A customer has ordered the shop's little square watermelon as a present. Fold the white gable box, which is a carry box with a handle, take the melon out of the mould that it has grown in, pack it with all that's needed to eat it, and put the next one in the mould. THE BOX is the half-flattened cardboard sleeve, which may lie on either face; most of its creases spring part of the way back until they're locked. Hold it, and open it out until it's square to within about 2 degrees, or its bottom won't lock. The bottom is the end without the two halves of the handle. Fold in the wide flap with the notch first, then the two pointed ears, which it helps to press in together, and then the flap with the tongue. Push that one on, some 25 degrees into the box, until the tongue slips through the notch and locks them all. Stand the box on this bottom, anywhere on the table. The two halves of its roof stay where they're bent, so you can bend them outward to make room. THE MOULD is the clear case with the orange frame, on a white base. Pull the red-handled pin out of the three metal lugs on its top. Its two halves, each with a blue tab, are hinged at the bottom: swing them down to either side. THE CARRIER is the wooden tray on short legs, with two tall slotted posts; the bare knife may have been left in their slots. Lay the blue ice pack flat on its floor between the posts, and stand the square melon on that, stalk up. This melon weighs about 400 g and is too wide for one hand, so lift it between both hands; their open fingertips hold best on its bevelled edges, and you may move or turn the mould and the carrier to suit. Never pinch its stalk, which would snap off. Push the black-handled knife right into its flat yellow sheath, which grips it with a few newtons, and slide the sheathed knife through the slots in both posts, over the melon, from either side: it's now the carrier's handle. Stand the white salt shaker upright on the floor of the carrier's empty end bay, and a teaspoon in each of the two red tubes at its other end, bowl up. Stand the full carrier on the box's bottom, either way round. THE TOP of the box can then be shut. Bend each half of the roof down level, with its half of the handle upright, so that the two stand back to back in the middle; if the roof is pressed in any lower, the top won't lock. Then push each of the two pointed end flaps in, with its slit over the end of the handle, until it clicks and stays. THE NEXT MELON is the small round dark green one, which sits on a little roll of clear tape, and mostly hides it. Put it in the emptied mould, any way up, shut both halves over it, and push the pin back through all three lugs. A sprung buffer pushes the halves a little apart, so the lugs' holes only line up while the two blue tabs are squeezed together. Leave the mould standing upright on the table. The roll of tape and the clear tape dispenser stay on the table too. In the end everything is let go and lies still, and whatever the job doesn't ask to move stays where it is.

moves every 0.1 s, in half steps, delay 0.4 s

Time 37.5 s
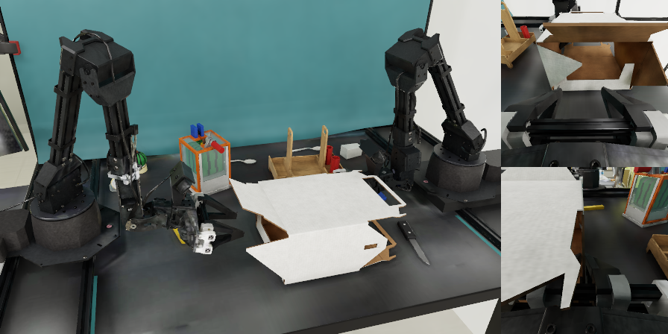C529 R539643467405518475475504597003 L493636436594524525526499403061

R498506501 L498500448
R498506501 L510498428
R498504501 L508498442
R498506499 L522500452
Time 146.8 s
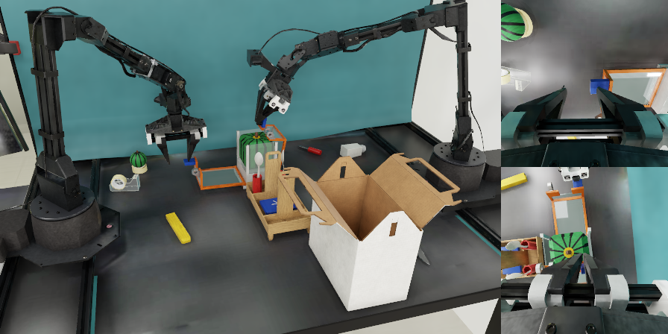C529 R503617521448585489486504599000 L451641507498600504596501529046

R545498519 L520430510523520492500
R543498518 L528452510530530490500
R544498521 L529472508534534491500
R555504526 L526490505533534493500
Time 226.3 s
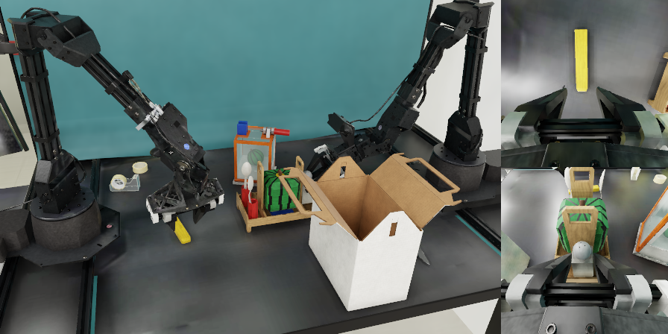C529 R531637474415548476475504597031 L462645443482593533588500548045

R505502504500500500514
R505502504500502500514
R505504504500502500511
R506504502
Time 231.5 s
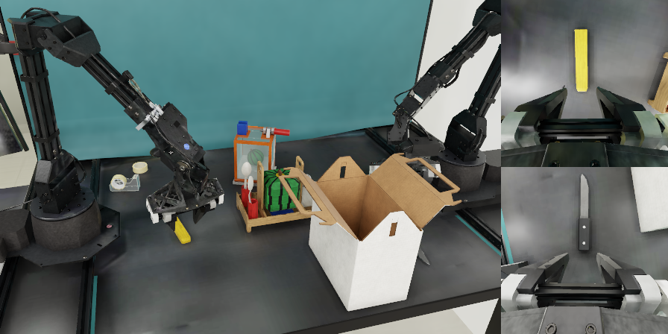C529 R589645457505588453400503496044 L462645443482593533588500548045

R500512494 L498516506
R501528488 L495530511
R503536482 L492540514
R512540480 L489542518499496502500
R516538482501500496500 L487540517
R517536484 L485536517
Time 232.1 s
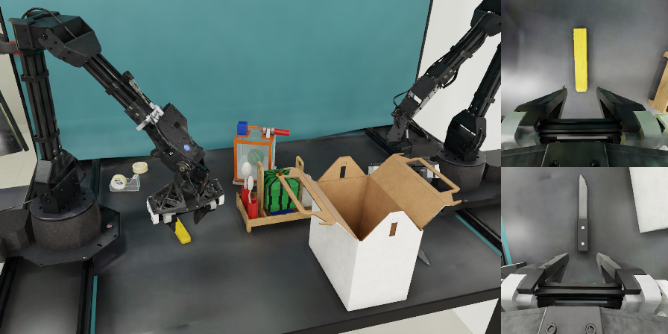C529 R588646457504588453400503496044 L462646443483593533588500547045

R515524492 L487524511
R513514497 L492512506
R514508502 L493506504
R514504502 L495504503
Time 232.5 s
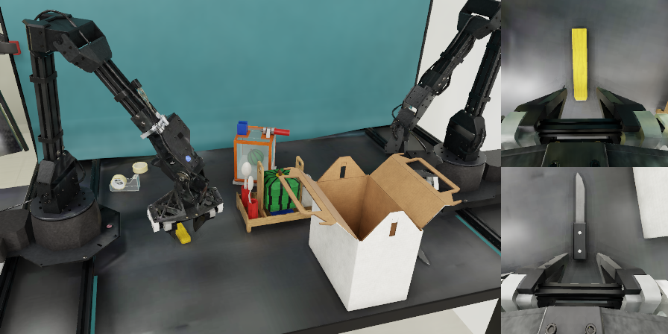C529 R588653453504588453400502496044 L461653446483593533588500547045

R514504502503498497465 L495502503499498502464
R514504502503498497465 L493504504501498502464
R508502502502500499478 L495502503499498502477
R506502500501500498488 L495502503499498502488
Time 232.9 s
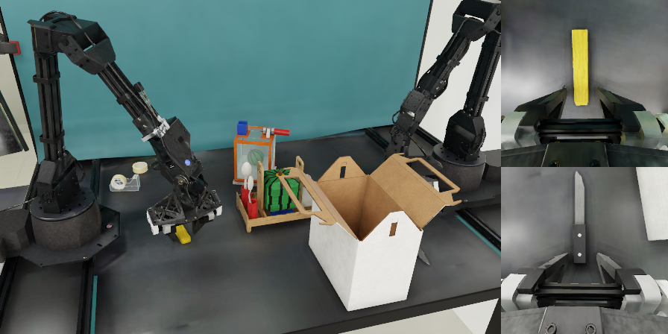C529 R588654453504588453400502497044 L461654446483593532588500547045

R506500500501500498488 L497502503499498502488
R504500501501500498488 L497502503499498502488
R500476506499502502490 L498474501500500500490
R499450512499506504490 L499446504499502498490
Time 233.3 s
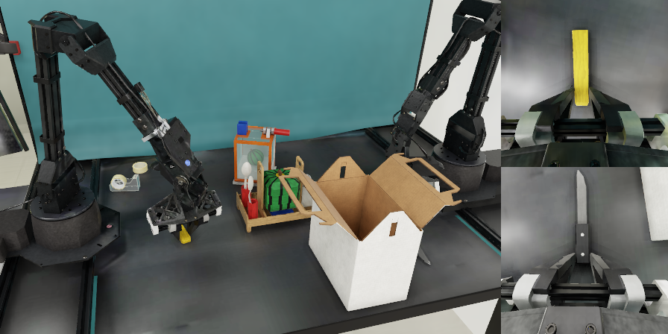C529 R589654453504588453400503496022 L460654447482593533588500548022

R485446531497520510490 L507424504495510488490
R476456547498528514490 L513418504491518479490
R475470545498528514490 L512432503491518481490
R476474547498530514490 L513432506494520477490
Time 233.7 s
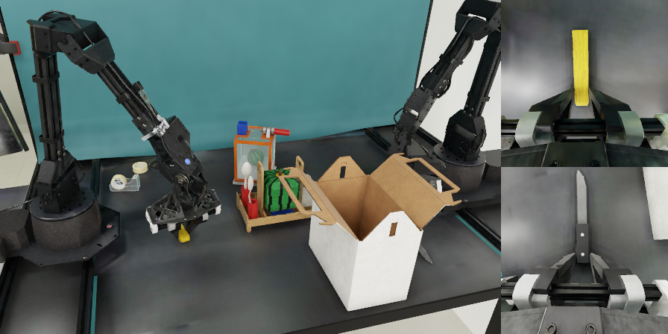C529 R590651453504588454400503497022 L460651447482593532588501548022

R475474551498534516490 L515426504495524474490
R477478544498530514490 L513440504496520478490
R477478545500530516490 L515438504498520479490
R475476551499534518490 L517428505498524477490
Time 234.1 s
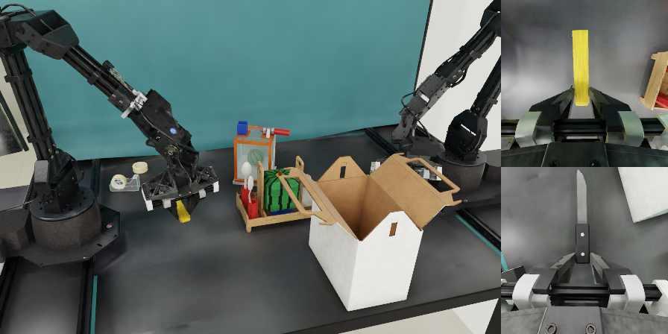C529 R587644461491588453401495511022 L462639448496596529592493538022

R477478545500530515490 L515438504500520479490
R475476551502532515490 L519434505502522478490
R472470556501534517490 L525424507506528477490
R476476547501528513490 L526436505505524481490
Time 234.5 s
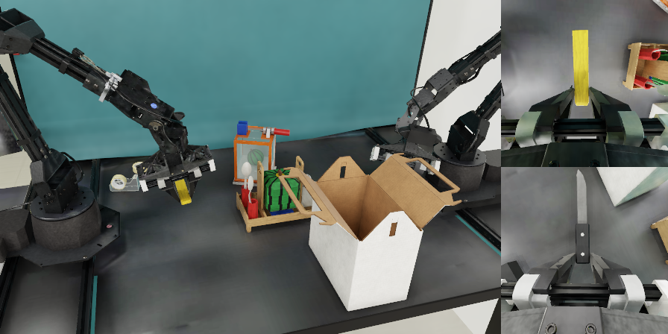C529 R584641469474586456405486529022 L463628449513596526595481525022

R469468552499532510490 L529438506507526483490
R461458556500538508490 L533434507510536486490
R445440541494542498490 L537438508511540491490
R435430517489538487490 L539450511512540495490
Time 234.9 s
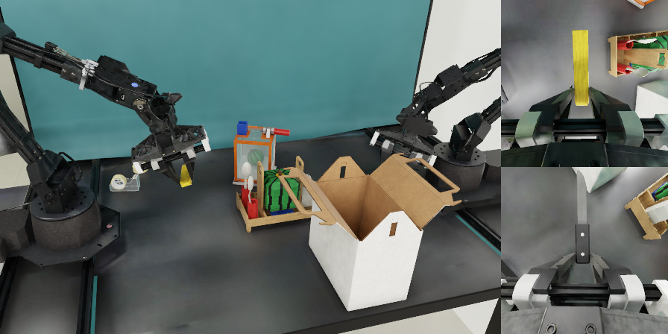C529 R580636478458583463414477545022 L465618451526593525595470512022

R448446502493520490490 L531466507507526496490
R451448490494518490490 L531478507508528500490
R444442486492528485490 L535482508512536503490
R436432478492534485490 L539482511513542506490
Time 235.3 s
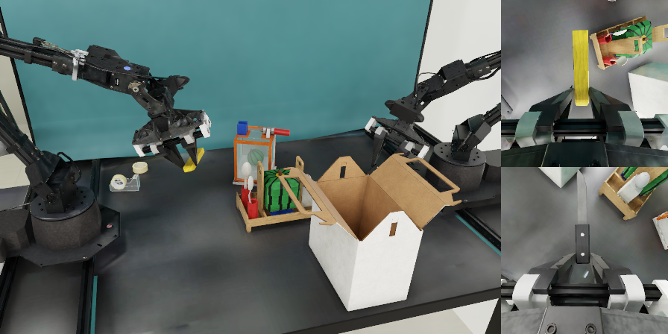C529 R575631484453583470424480562022 L468612452534591523594468491022

R436432478493538488490 L539484511513542506490
R435432480495540495490 L539484511513542506490
R436434482497540497490 L541482509513542504490
R440436483496540501490 L540482511514542502490
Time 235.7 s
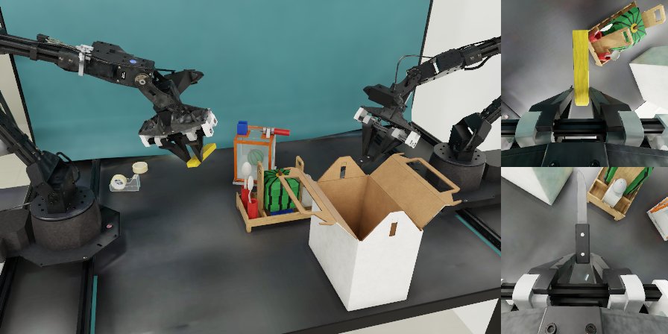C529 R567622481460587473437495577022 L472610454534592520591474467022

R442438484495542505490 L540482511512542501490
R438446483496532507490 L540482511512542501490
R435452482496522507490 L540482511512542501490
R433462485498510508490 L541482509513542499490
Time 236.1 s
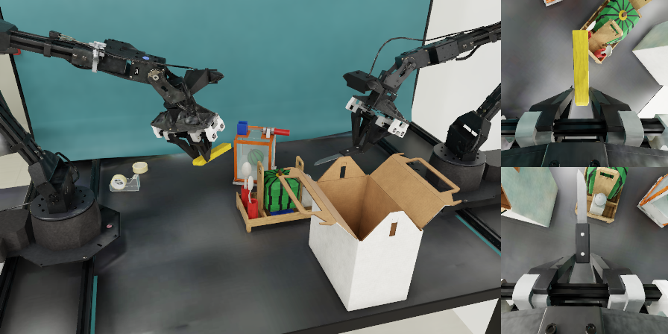C529 R560615479461590480457501590022 L476610456533593518581482445022

R433468487498504508490 L540482511513542499490
R452474493500502508490 L540480511513542497490
R466474495498502508490 L540480511513542497490
R478478496498502508490 L542480512511540497490
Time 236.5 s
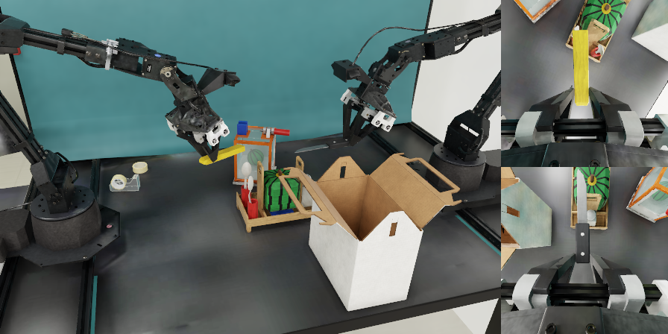C529 R552609476458590486475503597022 L481610458532594515562491422022

R480478497498502508490 L544480512509536496490
R482478497498502508490 L539478511508524494490
R482480499498500508490 L535478508504512493490
R485482500498500506490 L536476506502506492490
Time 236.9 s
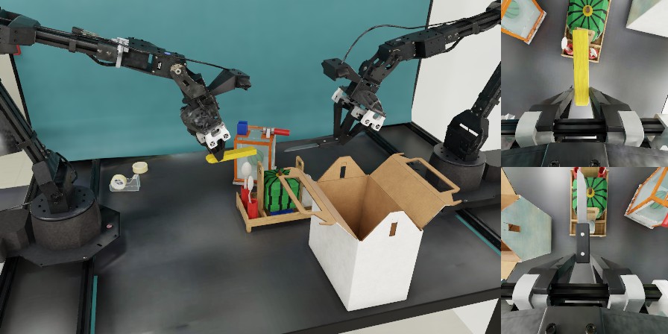C529 R548609475458590486475503597022 L486610460533594512538498408022

R489488501 L535476508502504492490
R496496501 L533476507502504492490
R498496501 L533476507502504492490
L531476507502502492490
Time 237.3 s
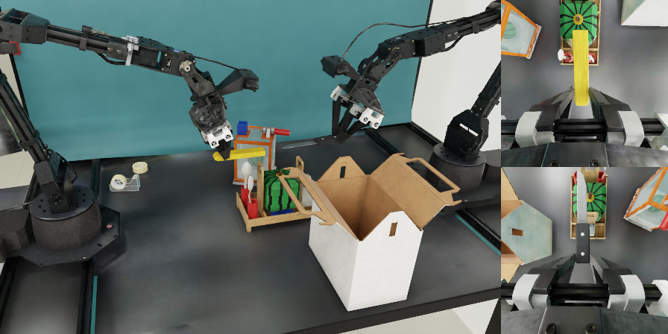C529 R546607474456589486476503597022 L490610461533594510529500404022

L526478505502502492490
L522478504502502492490
L518480501502502492490
L518480501502502492490
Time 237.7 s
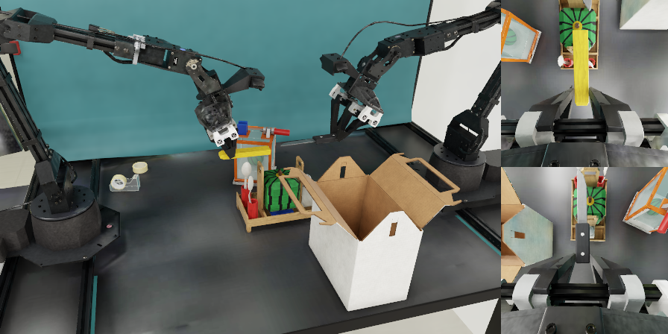C529 R546606474455588486475503597022 L492609462533594510528501404022

L516480502502502492490
L516480500502502492490
L515482500502502494490
L511488499
L505494497
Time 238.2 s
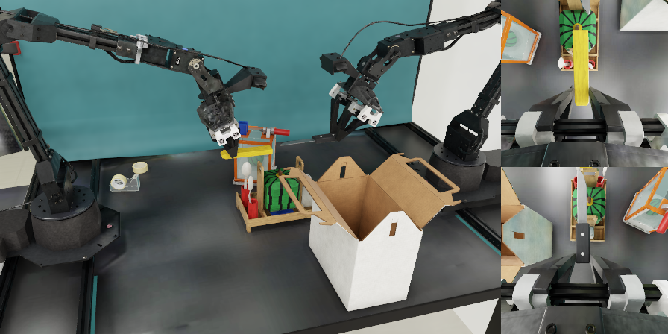C529 R545606474455588486475503597022 L493609462534594510528501404022

hold
hold
hold
hold
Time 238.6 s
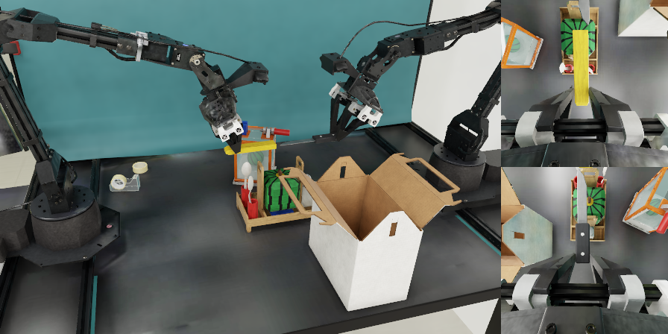C529 R545606474455588486475503597022 L495607463536593511527501404022

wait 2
R504502507
R507502510
R509502513
R504502507
R499504502
R496506499
R490504497
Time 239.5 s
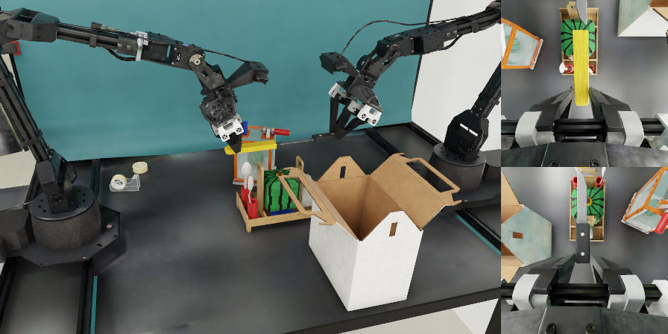C529 R545605476455588486475503597022 L495607462536593511527501404022

R492500498
R496500499
hold
hold
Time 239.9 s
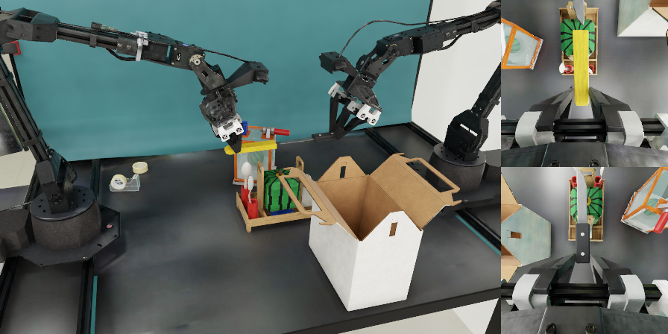C529 R545606476455588486476503597022 L495607462536593511527501404022

hold
R492500498
R487500496
R485500494
R485500494
R489500495
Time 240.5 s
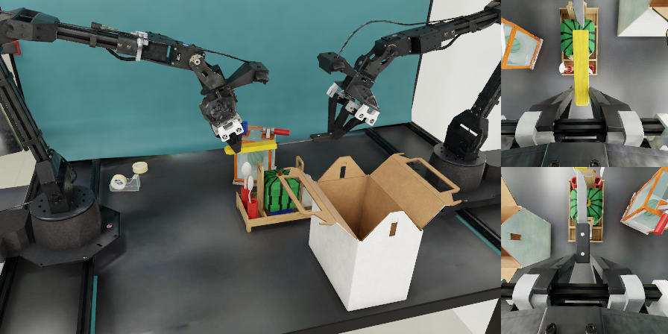C529 R544606476455588486476503597022 L495607462536593511527501404021

R490500493
R487500494
R487498494
R486498492
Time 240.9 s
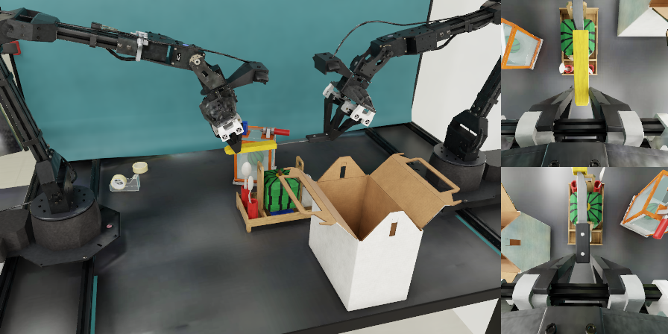C529 R541606475455588486476503597022 L495606462536593511527501404021

R486500492
R488500492
R487498494
R485496496
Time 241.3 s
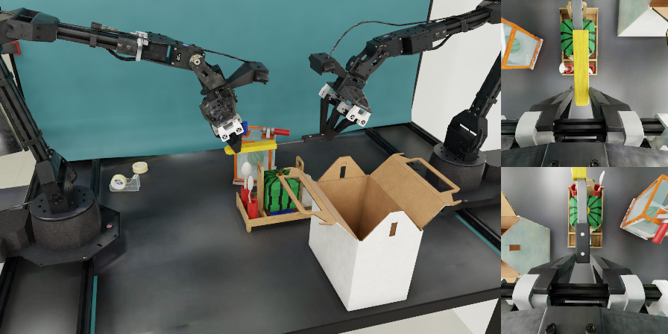C529 R539606475455588486475503597022 L495607462536593511527501404021

R485498496
R485498496
R485498494
R487498496
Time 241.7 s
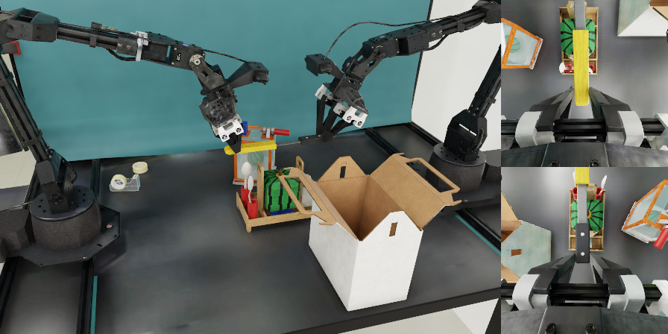C529 R537606474456588486475503597022 L495607462536593511527501404021

R485498496
R485498496
R487496494
R487498496
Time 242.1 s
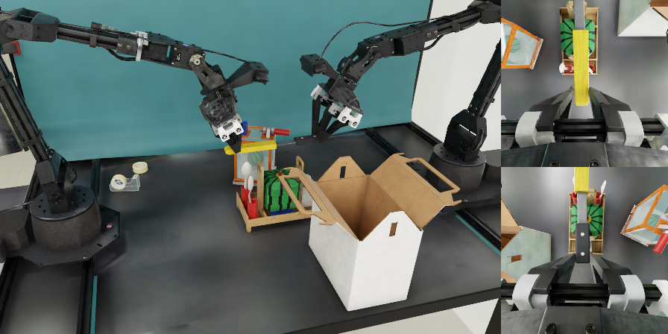C529 R534606473456588486475503597022 L495607462536593511527501404021

R485496496
R487498494
R487498494
R485496494
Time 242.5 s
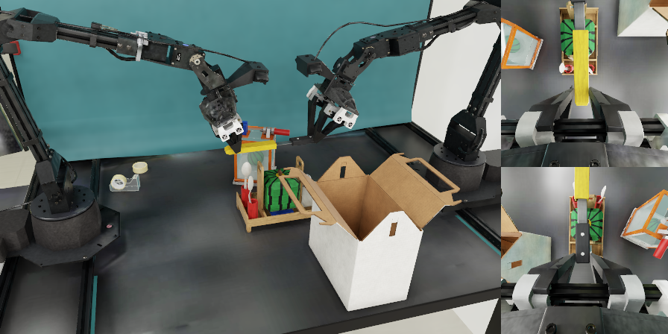C529 R532606472456588485475503597022 L495607462536593511527501404021

R487496496
R487498496
R487498496
R487496496
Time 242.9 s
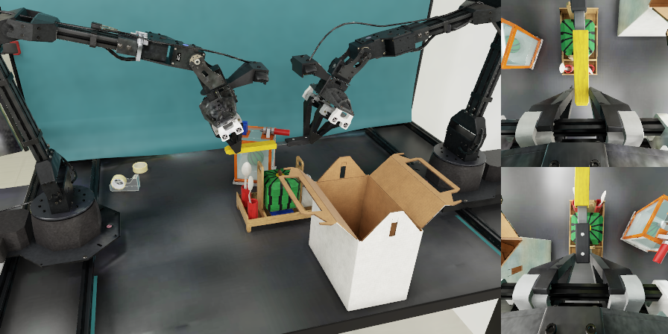C529 R529606471456588485475503597022 L495607462536593511527501404021

R487496496
R487496496
R487496496
R487496496
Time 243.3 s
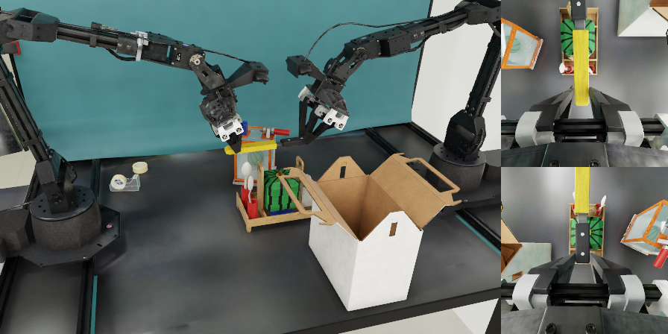C529 R527606470456588485475503597022 L495607462536593511527501404021

R487496494
R489496495
R494496498
R495494496
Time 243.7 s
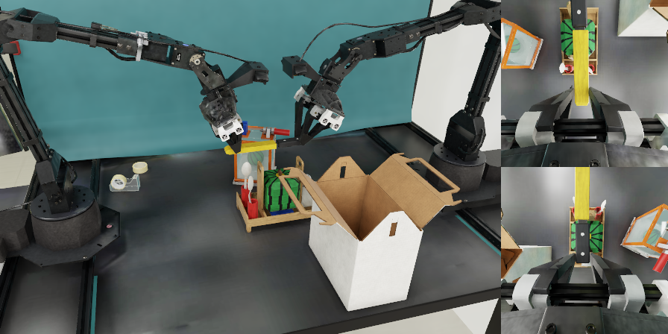C529 R524606470456588485475504597022 L495607462536593511527501404021

R496494499
R496492499
R496492499
R496492499
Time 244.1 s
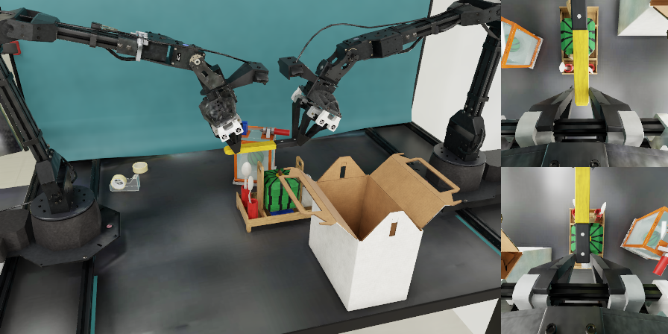C529 R523607469456589486475503597022 L494607462535593511527501404021

R496492499
R497492497
R496494499
R496492499
R496492499 L502498501501500498528
R496492499 L502500501501500498528
R499492498 L494478500501500496525
R501496498 L485460500502500494509
R516498502 L506488510502500484500
R531500509 L530526519505500476500
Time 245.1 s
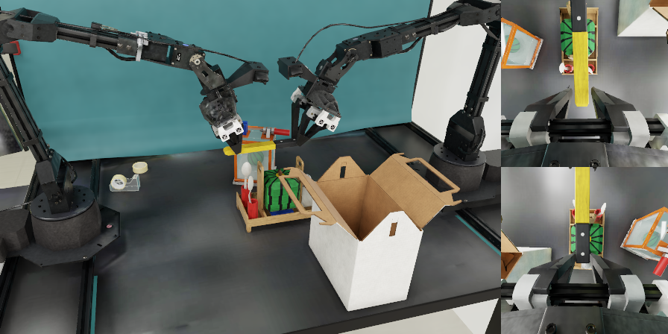C529 R523606469456589486475503597022 L495606462537592511527501404046

R542504512 L535552524505498476500
R560508517 L526558524505498483500
R575512523 L521554522504498487500
R578512524 L515550519503498490500
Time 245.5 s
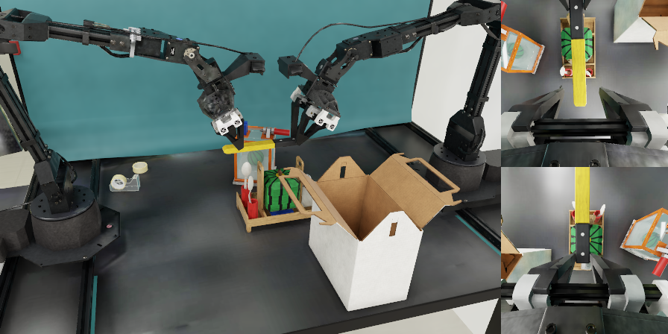C529 R524606470455588486475503597022 L498603463546588512526500403054

R580516527 L504536514
R584518528 L495522511
R582518527 L490516507
R582520527 L488516507
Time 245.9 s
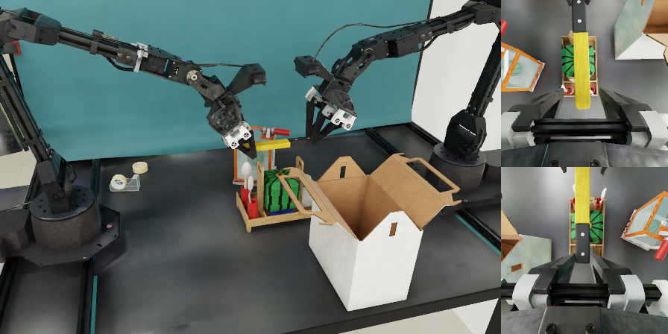C529 R533607472455588485476503597022 L503610465555582514525499403054

R586522526 L488516505
R584526526500500494490 L488516505
R584528526500500494490 L490510506
R584528526500500494490 L495506503
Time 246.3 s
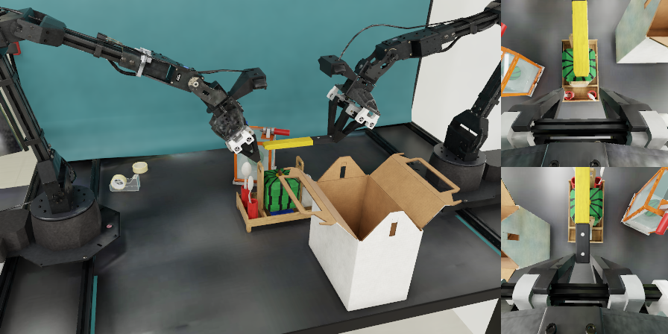C529 R547608477454587485476503597022 L505611466558580515526499403054

R578528524502500494490 L498504501
R554524515502500494490
R541536509500500492490
R533544507500500492490
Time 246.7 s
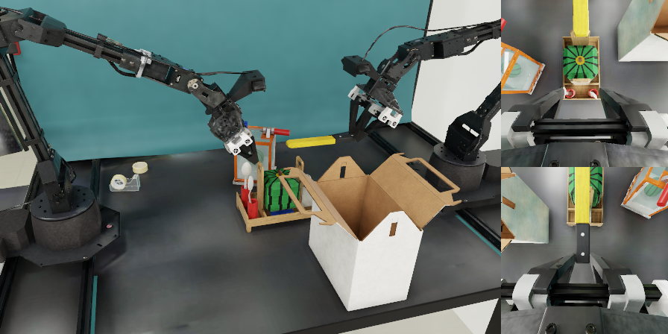C529 R561609481453587485476504597022 L503613467556581515527499404054

R531548509500500494490
R527542508
R519532505502500494490
R514530502500500494490
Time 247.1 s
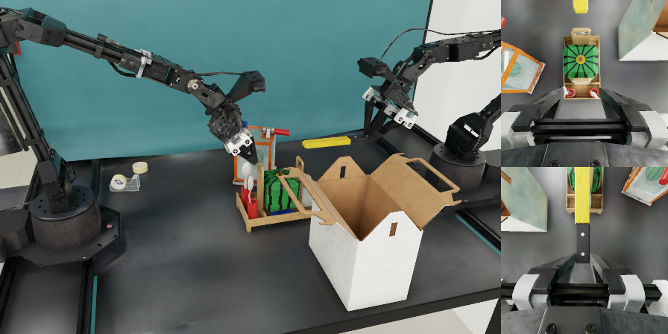C529 R568612483454588485476504597022 L503613467556582515527499404054

R510532501500500494490
R510534501500500494490
R510536503502498494490
R512536503502500492490
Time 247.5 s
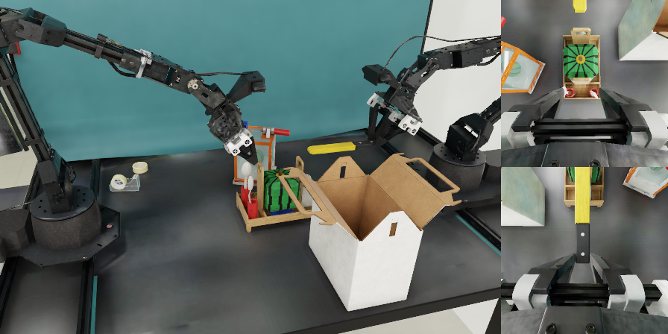C529 R571615484454587485476504597022 L503613467556582515527499404054

R512536503500500492490
R510528501500500494490
R510524501500500494490
R510520501500498494490
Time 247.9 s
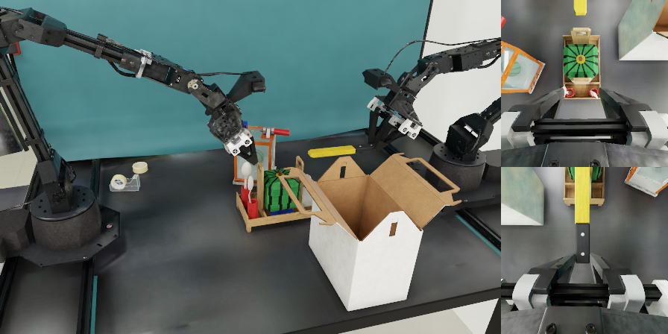C529 R571618484453587485476503597022 L503613467556582515526499404054

R510520501500500494490
R508518500500500494490
R510520501502500492490
R506514500
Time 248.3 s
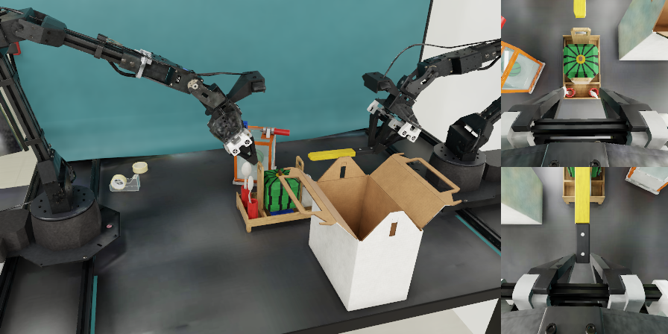C529 R571619484453587485476504597022 L503613467556582515526499404054

R504510499
R503506497
hold
hold
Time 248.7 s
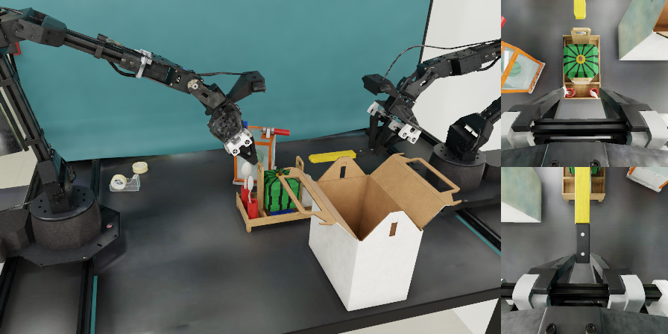C529 R572621485455588486476504597022 L503613467556582515526499404054

hold
hold
L508512502
L513526504
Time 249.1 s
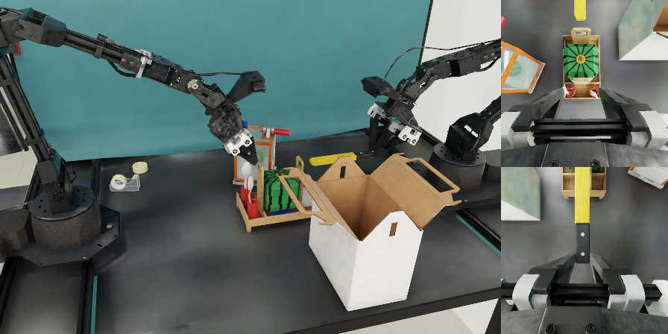C529 R572622485456589486476504597022 L503613467556582515526499404054

L519534505
L521538506501500502500
L523534506
L524528505
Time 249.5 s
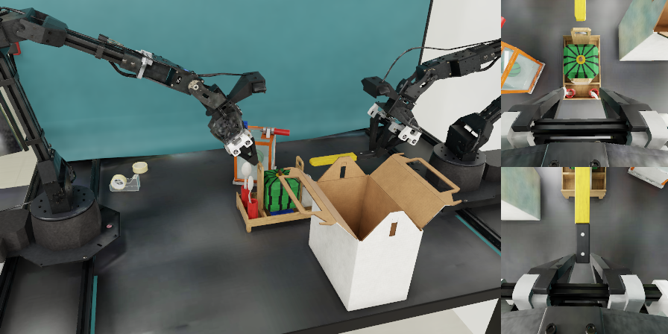C529 R572622485456589486476504597022 L504614467556582515527499404054

L520512502
R494500498499500502490 L516498502
R487498496 L513492499
R483498495 L512490501
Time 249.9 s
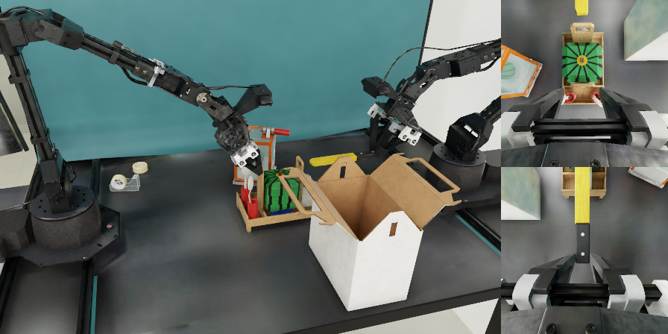C529 R572622485456589486476504597022 L506622468554583515527500404054

R479496494 L513488499
R478492496 L511490499
R478488498 L508492500501500496478
R476488495 L504496501501500498478
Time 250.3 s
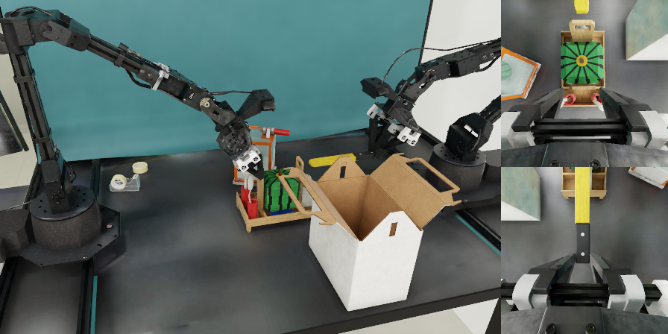C529 R572623484457589486476504597022 L507624468553583515527501404054

R478488496 L502498499500500500488
R484490498 L502496501501500498494
R488488499498500506490 L502498501501500498494
R492488500 L502498501501500498494
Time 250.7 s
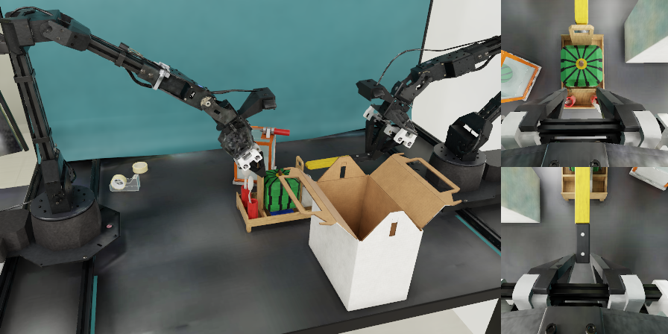C529 R569623484457589486477504597022 L508623468555582516527501404038

R492488500 L502498501500500500504
R491490502
R493490502
R496492501
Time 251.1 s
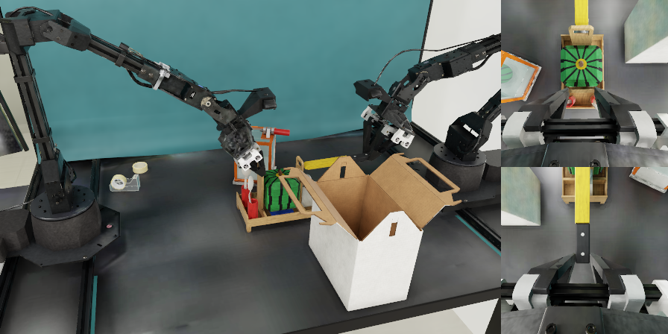C529 R568623483457589485477505597022 L508623468555582516527501404038

R498496501
hold
hold
hold
